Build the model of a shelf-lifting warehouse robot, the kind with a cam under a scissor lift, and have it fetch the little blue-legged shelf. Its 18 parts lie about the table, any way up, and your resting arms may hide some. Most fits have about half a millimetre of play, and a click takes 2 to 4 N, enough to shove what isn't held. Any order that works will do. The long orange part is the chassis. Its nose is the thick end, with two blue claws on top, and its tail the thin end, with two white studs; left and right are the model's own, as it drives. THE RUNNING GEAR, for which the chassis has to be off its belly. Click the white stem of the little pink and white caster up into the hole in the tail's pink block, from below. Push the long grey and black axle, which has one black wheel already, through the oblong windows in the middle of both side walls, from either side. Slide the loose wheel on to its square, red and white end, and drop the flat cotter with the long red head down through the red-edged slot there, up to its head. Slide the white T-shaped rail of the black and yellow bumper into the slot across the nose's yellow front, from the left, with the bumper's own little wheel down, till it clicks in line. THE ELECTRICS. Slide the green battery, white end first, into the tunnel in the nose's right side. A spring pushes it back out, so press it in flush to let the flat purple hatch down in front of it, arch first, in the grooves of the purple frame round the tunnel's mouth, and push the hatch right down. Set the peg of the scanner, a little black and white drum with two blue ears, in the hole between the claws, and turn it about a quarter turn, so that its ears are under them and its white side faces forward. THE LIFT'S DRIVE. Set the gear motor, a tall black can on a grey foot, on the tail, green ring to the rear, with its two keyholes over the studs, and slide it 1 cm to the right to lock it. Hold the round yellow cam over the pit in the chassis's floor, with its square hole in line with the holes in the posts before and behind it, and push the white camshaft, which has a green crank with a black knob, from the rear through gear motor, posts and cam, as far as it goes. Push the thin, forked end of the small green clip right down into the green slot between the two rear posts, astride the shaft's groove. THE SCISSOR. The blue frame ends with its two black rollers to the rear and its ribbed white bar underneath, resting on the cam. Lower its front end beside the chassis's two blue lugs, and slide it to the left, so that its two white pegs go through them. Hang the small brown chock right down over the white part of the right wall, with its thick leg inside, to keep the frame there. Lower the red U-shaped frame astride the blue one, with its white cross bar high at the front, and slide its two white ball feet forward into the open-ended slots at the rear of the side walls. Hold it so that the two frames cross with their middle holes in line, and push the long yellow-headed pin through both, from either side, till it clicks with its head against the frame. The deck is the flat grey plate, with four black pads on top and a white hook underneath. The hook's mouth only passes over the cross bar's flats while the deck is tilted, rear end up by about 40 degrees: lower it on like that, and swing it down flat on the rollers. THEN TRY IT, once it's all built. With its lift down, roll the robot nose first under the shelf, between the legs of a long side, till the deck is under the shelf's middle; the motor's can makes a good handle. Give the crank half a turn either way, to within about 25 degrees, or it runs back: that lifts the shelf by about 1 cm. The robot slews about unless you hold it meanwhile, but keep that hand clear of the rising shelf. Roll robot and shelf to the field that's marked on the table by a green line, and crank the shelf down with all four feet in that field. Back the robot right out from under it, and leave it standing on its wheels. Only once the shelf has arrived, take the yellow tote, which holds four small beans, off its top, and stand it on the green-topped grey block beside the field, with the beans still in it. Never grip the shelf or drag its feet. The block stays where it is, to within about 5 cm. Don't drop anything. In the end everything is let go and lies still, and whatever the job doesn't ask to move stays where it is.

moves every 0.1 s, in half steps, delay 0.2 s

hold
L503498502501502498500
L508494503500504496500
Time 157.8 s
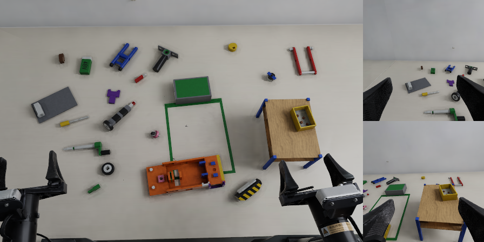C566 R567661300484518597599507515100 L416656301487508599599500513100

L514490504501506491500
L519486507502510489500
L524480510501510487500
L532474513502514482500
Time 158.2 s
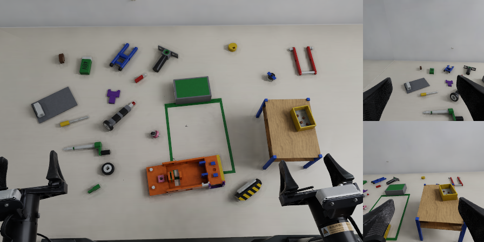C566 R567661300484518597599507515100 L417656301488508599599499512100

L538470514501518479500
L541468514500520477500
L544468516500520474500
L546468517496520472500
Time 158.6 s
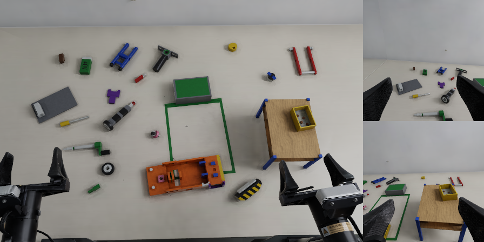C566 R567661300484518597599507515100 L421653303495508600599491505100

L549470516495520471500
L556470516494524468500
L556470516491522466500
L556472516487522464500
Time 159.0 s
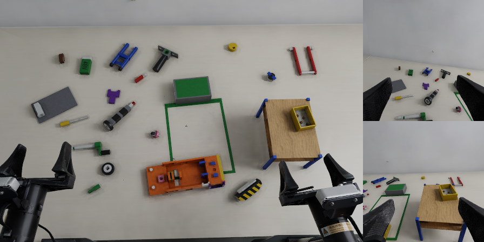C566 R567661300484518597599507515100 L428649305508510599597478495100

L562474515484524464500
L560478514480524464500
L560482514475524464500
L564484511472526462500
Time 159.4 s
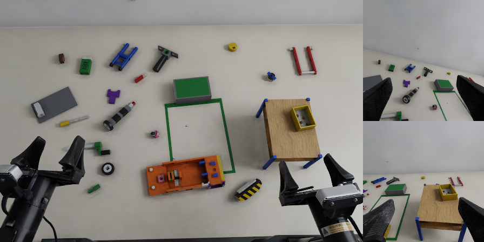C566 R567661300484518597599507515100 L437646307522514597591460485100

L570486505468528464500
L572494502462528467500
L570504501460524470500
L566504503459520472500
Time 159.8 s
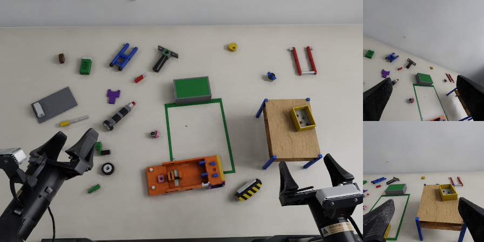C566 R567661300484518597599507515100 L447643309537521590578440482100

L566508501456518473500
L564512500455516474500
L560516497451514477500
L556518497450510478500
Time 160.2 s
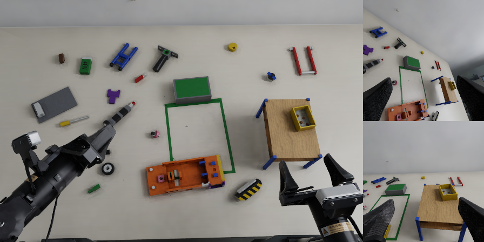C566 R567661300484518597599507515100 L457645310550534579565425490100

L553520495448508482500
L549524493448504485500
L545528492446502488500
L540530492447498491500
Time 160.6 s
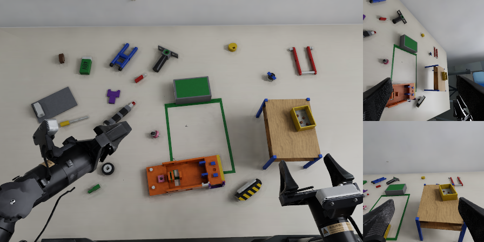C566 R567661300484518597599507515100 L465648309559548565556418510100

L536530492447496495500
L531532491447494498500
L527532491450490502500
L521534492451488503500
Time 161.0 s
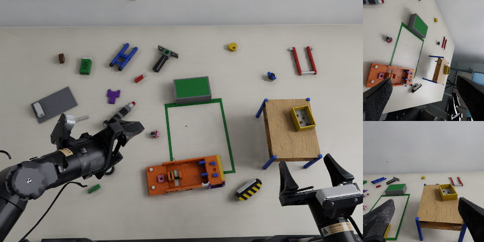C566 R567661300484518597599507515100 L471653308561562550551422535100

L517534492454486507500
L514532492455486508500
L511532493459484510500
L510530495460482511500
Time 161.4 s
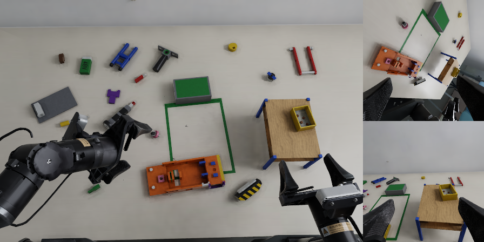C566 R567661300484518597599507515100 L474659307556575535549436559100

L508530495464482513500
L505528496466482514500
L502526497470482514500
L501524498473482514500
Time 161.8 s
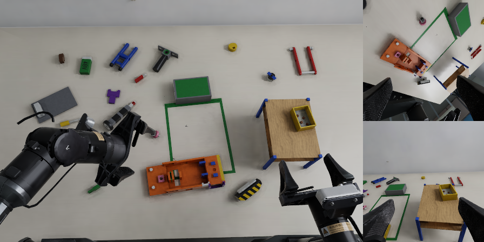C566 R567661300484518597599507515100 L476664306548585523545453576100

L499522497477482514500
L499520497480484513500
L499518497482486514500
L500516500483488513500
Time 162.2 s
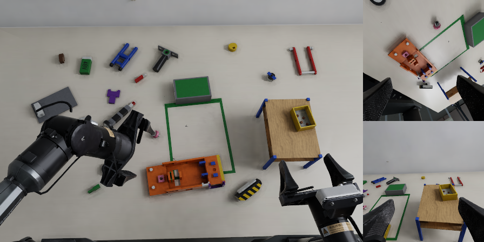C566 R567661300484518597599507515100 L476668306540590516539468586100

L500512500486488510500
L498510499490490508500
L499508497491494506500
L500506500494498506500
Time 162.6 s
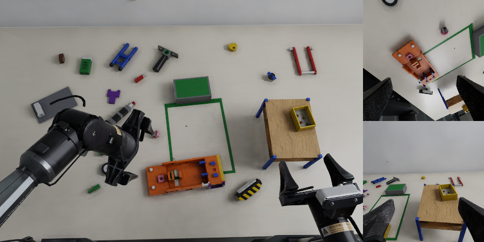C566 R567661300484518597599507515100 L475670306533594511534477591100

hold
hold
hold
hold
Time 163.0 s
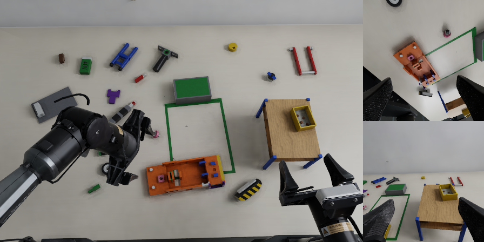C566 R567661300484518597599507515100 L475671307531594510532480593100

hold
hold
hold
hold
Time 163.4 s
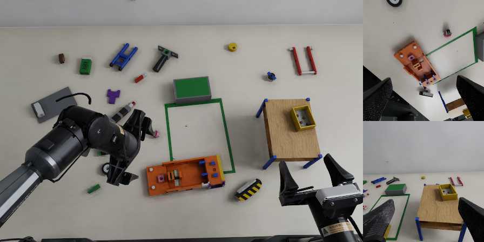C566 R567661300484518597599507515100 L475671306531595509533480592100

hold
L518510497497496493500
L536522494494492487500
L554538489489486479500
L567548487485480474500
L569556487482472472500
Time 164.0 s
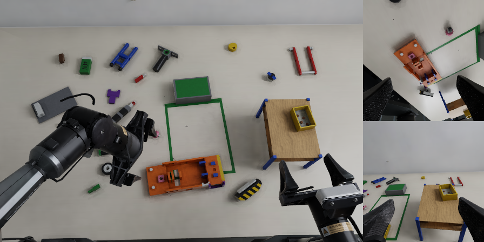C566 R567661300484518597599507515100 L478673306532594507531482593100

L568560488482468472500
L560562490483462475500
L551564494482458480500
L535564496485458486500
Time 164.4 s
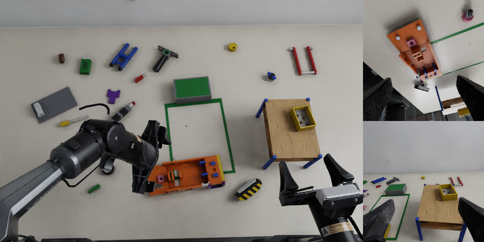C566 R567661300484518597599507515100 L488682303544590503517488598100

L524562499487460490500
L513548501490466494500
L510540504493474496500
L507534504497482498500
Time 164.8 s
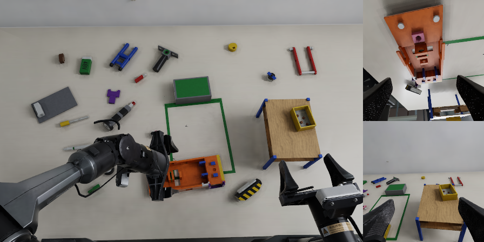C566 R567661300484518597599507515100 L495692301549587505497496600100

L503532502498486499500
L502528501499488502500
L499524502499490502500
L501520503500492500500
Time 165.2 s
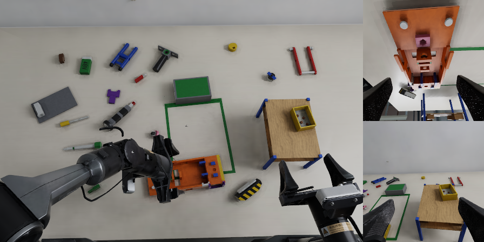C566 R567661300484518597599507515100 L497697302550586507488499599100

L501520503
L503520502
L502518501
L499514502
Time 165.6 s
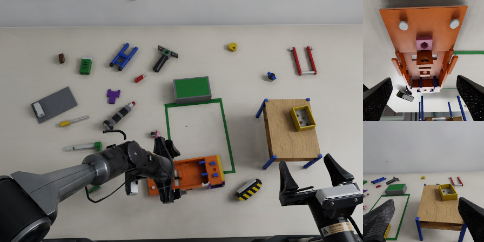C566 R567661300484518597599507515100 L498700302550586508485500599100

L496508502
L494506501
L494504501
L494504501
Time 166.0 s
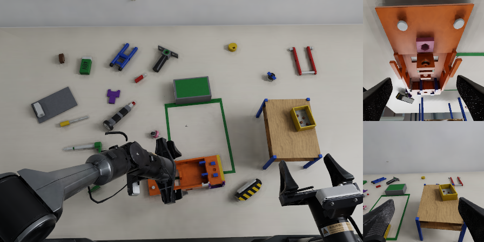C566 R567661300484518597599507515100 L498702302550586508485500599100

L494504501
L496504500
hold
hold
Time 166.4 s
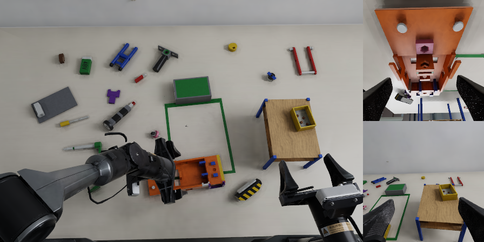C566 R567661300484518597599507515100 L498702302549586509484499599100

hold
hold
L510510504
L516518505
L519520507
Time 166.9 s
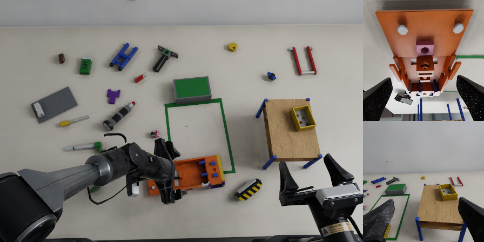C566 R567661300484518597599507515100 L498702302549587509483499599100

L521514508
L520510510
L518510509
L518510509
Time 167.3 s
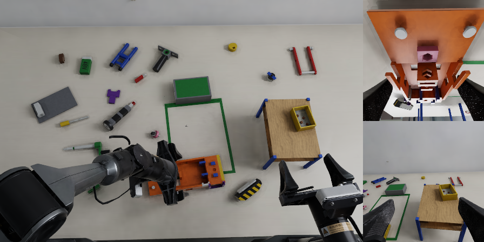C566 R567661300484518597599507515100 L499706302548587508483500599100

L516508508
L516506508
L516506508
L515502507
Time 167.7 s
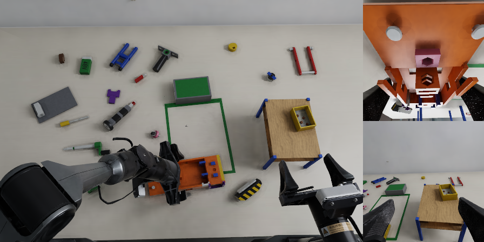C566 R567661300484518597599507515100 L501709302548587509483500599100

L512498507
L509498505501502498460
L506498506501502498460
L505498503500502500460
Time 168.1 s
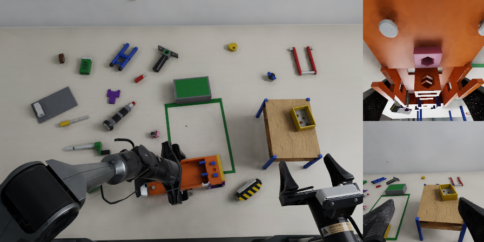C566 R567661300484518597599507515100 L502710303549587509483499599093

L505498503500502500460
L505498503500502500460
L503498502500502500460
hold
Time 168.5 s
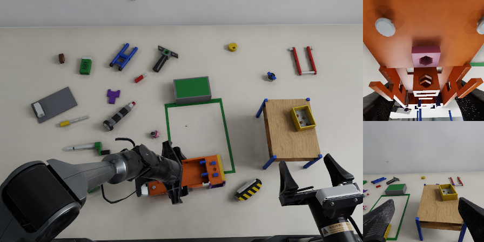C566 R567661300484518597599507515100 L502710303549587509483499599080

hold
hold
hold
R497502501496498500500
